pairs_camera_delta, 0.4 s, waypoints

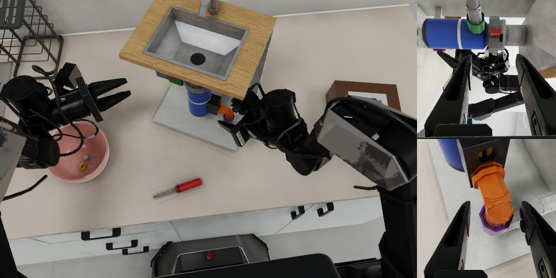R 52 -53 778, -64 -30 70, 66 -68 31, 44. L -183 -104 675, 90 -39 21, 2 -44 -90, 37. Camera 763, 0 -42 -91

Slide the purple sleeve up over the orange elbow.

R: position x=+37 y=+16 z=-40 rotation rx=-0.2 ry=+0.0 rz=-0.5 grip=-1 | L: position x=+0 y=+0 z=+0 grip=+1
